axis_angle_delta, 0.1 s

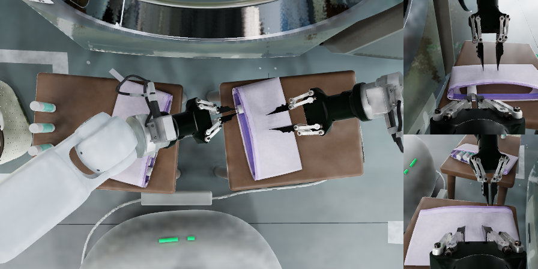R 459 -197 288, -17 68 -71, 97 25 0, 30. L 480 -119 267, 21 -81 -54, -97 -25 0, 7. Camera 452 -2 956, -3 -6 -100, 0 -100 6

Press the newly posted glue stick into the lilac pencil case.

right position: 0.0 0.0 0.0; rotation: 0.02 0.13 -0.99 0.1; gripper: 3.0
left position: 0.2 0.0 -0.1; rotation: 0.93 -0.31 0.20 0.5; gripper: 0.6
